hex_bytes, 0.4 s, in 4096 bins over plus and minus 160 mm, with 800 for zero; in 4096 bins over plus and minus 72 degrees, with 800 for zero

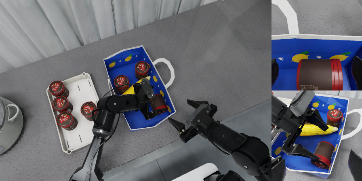R 140 573 185, -57 52 64, 74 -2 67, 79. L 72 685 275, 76 56 33, 34 10 -94, 92. Camera 793, -1 91 41, 100 1 0

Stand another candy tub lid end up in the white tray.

C5D561A1CA3089764331F6288289CD7AE7EA7B711F
